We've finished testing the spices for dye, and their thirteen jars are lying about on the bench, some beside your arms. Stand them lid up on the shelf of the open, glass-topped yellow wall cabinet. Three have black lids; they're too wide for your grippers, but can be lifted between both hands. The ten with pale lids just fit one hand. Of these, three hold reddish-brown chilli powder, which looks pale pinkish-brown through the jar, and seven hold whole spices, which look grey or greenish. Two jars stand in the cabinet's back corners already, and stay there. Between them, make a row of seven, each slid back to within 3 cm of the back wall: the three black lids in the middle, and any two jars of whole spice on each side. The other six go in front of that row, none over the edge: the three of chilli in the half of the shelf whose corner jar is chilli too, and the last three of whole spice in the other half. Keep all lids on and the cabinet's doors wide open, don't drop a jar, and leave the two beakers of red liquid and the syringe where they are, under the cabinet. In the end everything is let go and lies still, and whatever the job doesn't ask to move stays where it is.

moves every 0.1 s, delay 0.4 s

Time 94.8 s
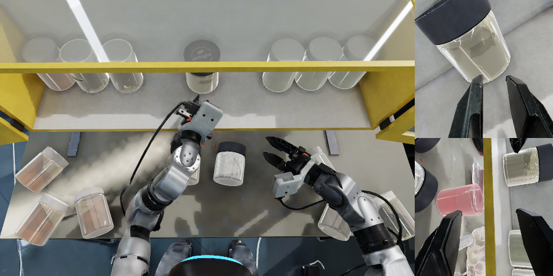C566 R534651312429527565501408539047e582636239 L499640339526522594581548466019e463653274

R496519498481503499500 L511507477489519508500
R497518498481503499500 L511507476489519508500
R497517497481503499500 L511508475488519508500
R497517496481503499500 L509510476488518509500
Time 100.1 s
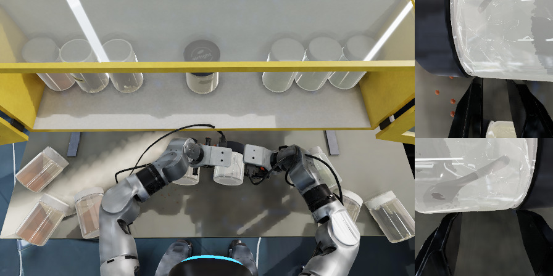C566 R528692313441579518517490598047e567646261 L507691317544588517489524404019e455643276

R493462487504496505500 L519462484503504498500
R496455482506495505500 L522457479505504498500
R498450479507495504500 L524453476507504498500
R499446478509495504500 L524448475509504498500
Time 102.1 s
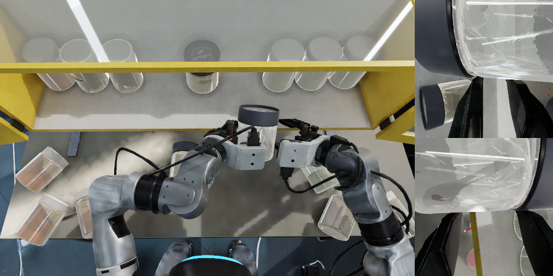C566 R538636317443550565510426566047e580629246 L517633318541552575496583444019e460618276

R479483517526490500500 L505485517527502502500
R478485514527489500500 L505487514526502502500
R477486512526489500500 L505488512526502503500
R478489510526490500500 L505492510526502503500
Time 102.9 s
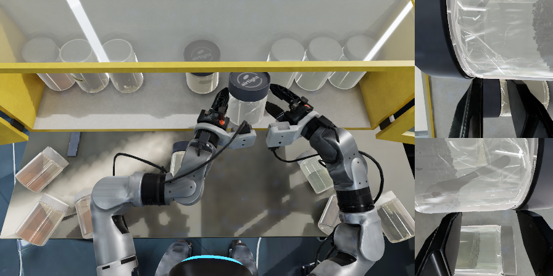C566 R533628336437512577503402517047e573637258 L512626335533504594497600497019e457627277

R483503494507492500500 L512504497508504501500
R483503493506492501500 L512503496507504501500
R483503493506492501500 L512503496506505501500
R483503493506492501500 L512503496506505502500
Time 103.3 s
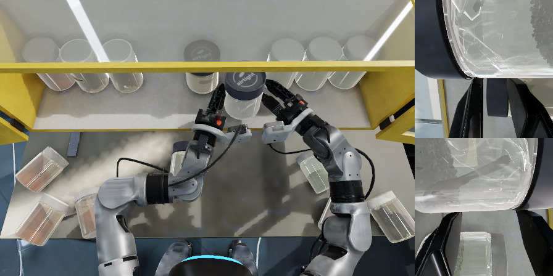C566 R532628339435499576500400499047e569639261 L510627338531488594496599514019e457632278

R484504493505492501500 L513504496506505501500
R484501492504493501500 L514501495505505501500
R484498492503493501500 L514498494504505501500
R484495491502493501500 L514495494503505501500
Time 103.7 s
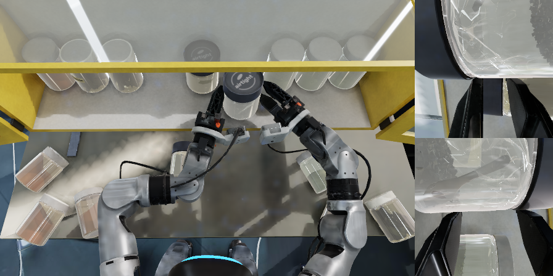C566 R531631340434496575500400494047e568640262 L509630339530483594495598520019e458636278

R484496491502493501500 L514496494503505501500
R484495491502493501500 L514495494503505501500
R484495491502493501500 L514495494503506501500
R485496491501493501500 L514496494502506501500
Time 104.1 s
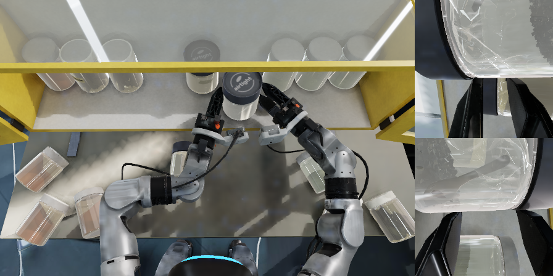C566 R531632341434494575500400492047e567641263 L509631340529481594495597522019e458637278

R485496491501493501500 L513496494502505501500
R485496491501493501500 L513496494502505501500
R485496491501493501500 L513496494502505500500
R485495491502493501500 L513496494502505500500
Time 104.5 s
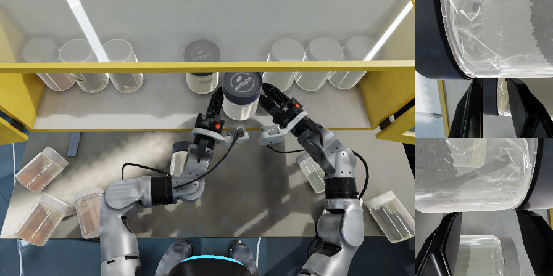C566 R531632341434494575500400491047e567641263 L509631340529480593495597523019e458638278

R485495491502493501500 L513496494502505500500
R485496491501493501500 L513496494502505500500
R485496492501493500500 L513496494501505500500
R485496492501494500500 L513496494501505500500
R485496492501494501500 L513497494501505500500
R485496491502494501500 L513496494501505500500
R486496491501493501500 L514496494501506500500
R486496491501493501500 L514497494501506500500
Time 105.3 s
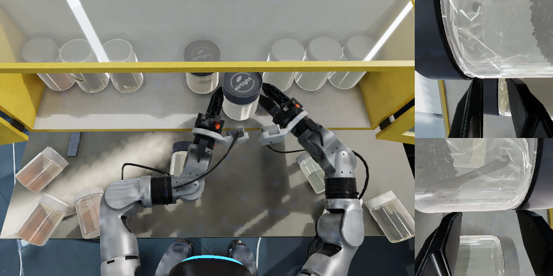C566 R531632341433494574500400491047e567640263 L509631340529480593494597523019e458638278

R486502491501493501500 L514501494502506500500
R486506492501494501500 L514506494502506500500
R486509492502494501500 L514509494502505501500
R486510492502494501500 L514510494501505501500
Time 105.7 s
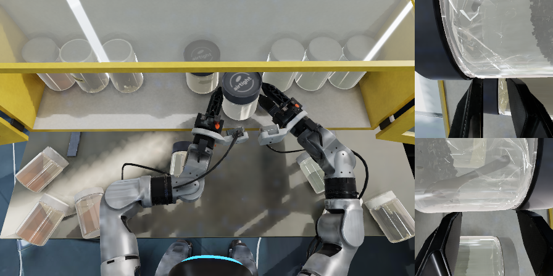C566 R531632341434494574499400491047e567641263 L509631340529480594494597523019e458638278

R486505492501494501500 L513506495501505501500
R487503492500494500500 L513504495500505500500
R494502494500494500500 L505503494499505501500
R500501495500494500500 L498501493499505501500
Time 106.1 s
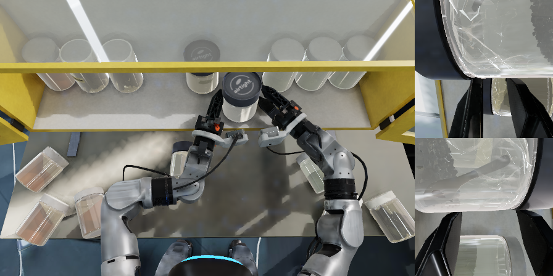C566 R531635341433493574500400490047e567641263 L509634339529478593495597524019e458639277

R506499496500494500500 L493500492499505501500
R513497498500497500500 L489499493500504500500
R517497491 L491497485
R517499483 L493495477
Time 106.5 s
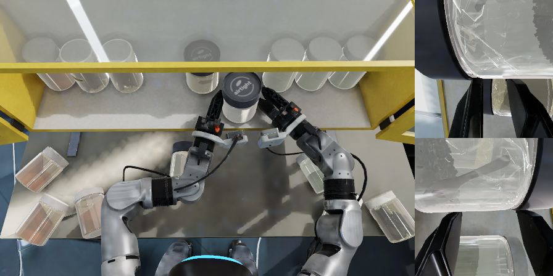C566 R531636340432492573500401490047e567641263 L509634339531478592495597525019e457640277

R511496475500502505500 L487496472
R502491473500501510500 L479500472501500500500
R497491478499503515500 L470503476502501500500
R494493484498505517500 L467504479503502500500
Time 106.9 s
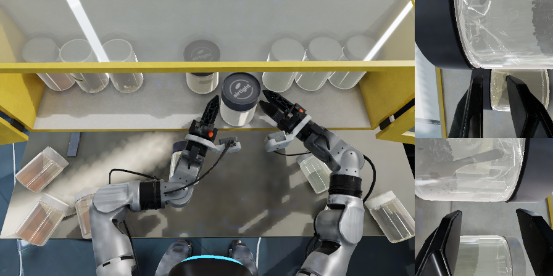C566 R534637336428495569498400492047e568640262 L507633334537479591497597524019e450639275

R496493489499506516500 L468502484504502500500
R497494492499506516500 L470500482504502499500
R498496493498506516500 L469501481503502499500
R498499494496506516500 L468502481503501500500
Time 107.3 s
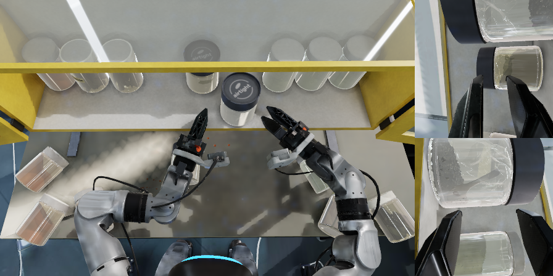C566 R533638328429489570509401494047e575645253 L499635327536479591496597524019e443639271

R496500494496507516500 L471502479
R495501495495508517500 L470503477502501500500
R496501496496507515500 L473502480
R496502496495507516500 L476502479501500500500
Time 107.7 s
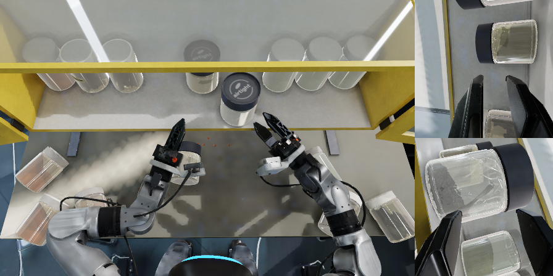C566 R530638324436479574527404495047e576651248 L486637322537477590496596527019e432639261

R494504496493508518500 L475503478501499500500
R491506497491509519500e482527496 L481503485
R490507498490510519500e478527498 L492502493
R492506501489511517500 L498502498
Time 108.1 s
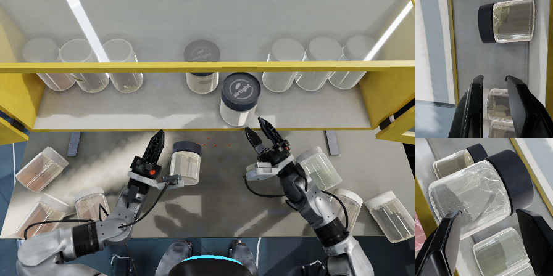C566 R526638322445470578545411497047e574657245 L475638315538475589496596529019e424635250

R495506503488512516500 L497503499
R494508509486511514500 L496503499
R497508514485511513500 L496503499
R501508523484511511500 L496503500
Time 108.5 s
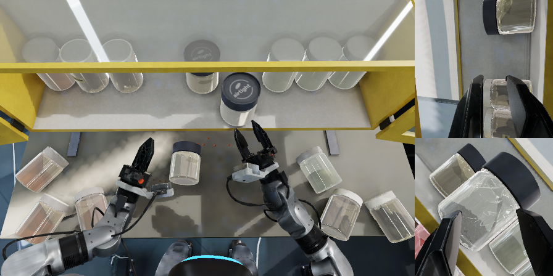C566 R521639321460465585566425500047e568665245 L470638311538473589497595530019e422631244

R503508528483510510500 L497502500
R507509533482511509500 L498502500
R508511535481511508500
R509511534481511508500
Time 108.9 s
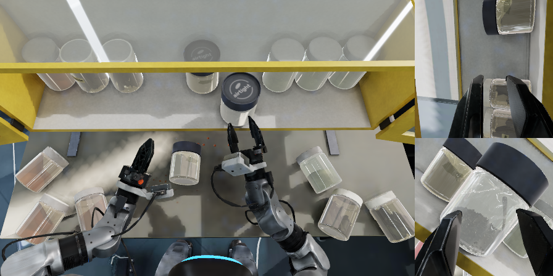C566 R519639325477471593580440501047e558669250 L470638311537473589497595530019e422631244

R508511530483510507500
R508511521487508505500
R507511517489506504500
R505508515491505503500
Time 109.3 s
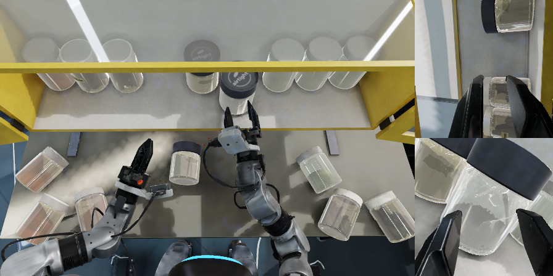C566 R519638336490486599587452502047e549666259 L470638311537474589496595530019e422631244

R503505513492505503500
R503506510494504501500
R502505508495503501500
R502504508495503501500 Le499504497
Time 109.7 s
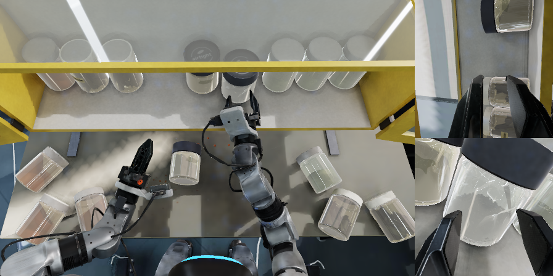C566 R521640344499501600592461501047e542661265 L470638311537474589496595529019e422631244

R501503508495503501500 Le499504497
R501503508495503501500 L502494500
R501503506496502500500 L502494501
R500503503
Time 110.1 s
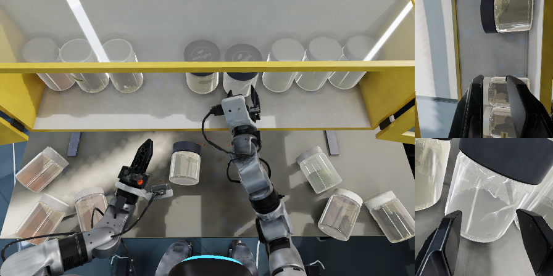C566 R522640348503507600593464500047e539658268 L469639311536475590496596528019e422631244

R500502500 L500502500
hold
hold
hold
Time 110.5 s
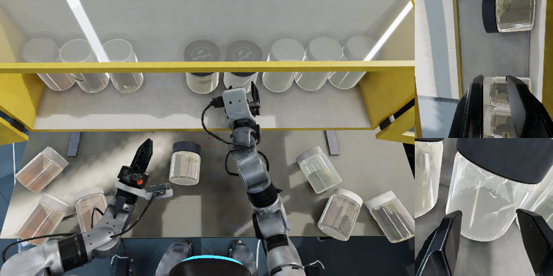C566 R522641350505511599594467499047e537655269 L469638311537473589496595530019e421631243

hold
hold
hold
hold
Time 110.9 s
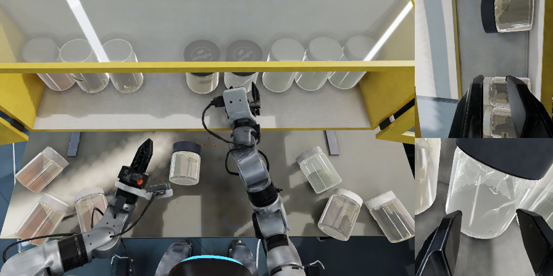C566 R523641350505512599594467499047e537655269 L469638311537474589496595530019e421632243

hold
hold
R500500488500500500470 L503509503492502500530
R500500476500500500470 L505517506485503499530
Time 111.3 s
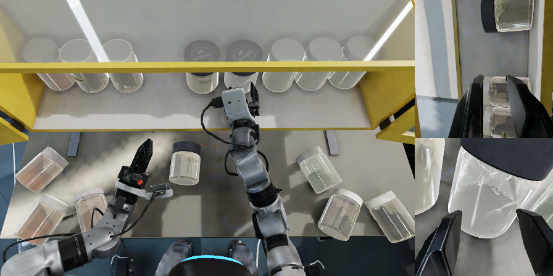C566 R522641350505512599594466500047e537655269 L469638311537474589496595530019e421632243

R496500471498494499483 L507523507479504498518
R491502473496488497500 L505524508478503498500
R486504479493481496500 L504524506478503499500
R483506482491478495500 L504523505478503498500
